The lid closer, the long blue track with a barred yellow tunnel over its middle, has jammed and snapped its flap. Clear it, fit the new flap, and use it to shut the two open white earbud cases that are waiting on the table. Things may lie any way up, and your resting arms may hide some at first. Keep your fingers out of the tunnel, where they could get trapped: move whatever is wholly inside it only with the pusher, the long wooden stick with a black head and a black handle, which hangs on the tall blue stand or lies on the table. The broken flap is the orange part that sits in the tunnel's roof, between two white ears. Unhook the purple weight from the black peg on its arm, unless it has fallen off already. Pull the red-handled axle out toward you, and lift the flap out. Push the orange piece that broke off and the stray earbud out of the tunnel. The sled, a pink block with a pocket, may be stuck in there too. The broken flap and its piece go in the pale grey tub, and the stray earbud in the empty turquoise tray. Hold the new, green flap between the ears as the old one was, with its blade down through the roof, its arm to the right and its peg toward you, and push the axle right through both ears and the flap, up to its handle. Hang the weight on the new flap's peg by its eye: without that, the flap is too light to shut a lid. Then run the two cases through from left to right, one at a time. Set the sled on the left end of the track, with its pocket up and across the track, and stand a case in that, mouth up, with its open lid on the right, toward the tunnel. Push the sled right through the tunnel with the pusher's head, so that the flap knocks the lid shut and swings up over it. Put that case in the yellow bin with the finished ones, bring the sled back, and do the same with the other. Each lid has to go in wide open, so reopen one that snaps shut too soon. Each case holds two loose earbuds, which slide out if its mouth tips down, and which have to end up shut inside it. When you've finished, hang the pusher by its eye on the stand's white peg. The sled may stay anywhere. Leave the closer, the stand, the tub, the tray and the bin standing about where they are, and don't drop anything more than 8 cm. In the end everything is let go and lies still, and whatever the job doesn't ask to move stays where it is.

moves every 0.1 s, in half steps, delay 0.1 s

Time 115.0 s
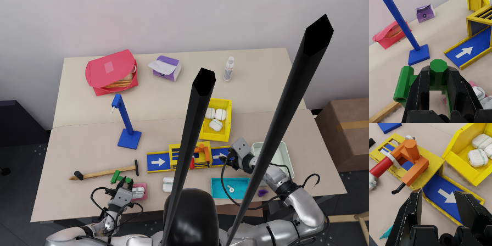C560 R536722346444562555574507567039e579685284 L453729327524521595589535470018e421683268

R461494508511492503500e497528514 L589478481509530492490
R463496507511492503500e497530514 L590478477509532492490
R474494505508494503500 L564482484507522493490
R480490508510496502500 L564486481507522493490
R479494506507496502500 L570488476509524495490
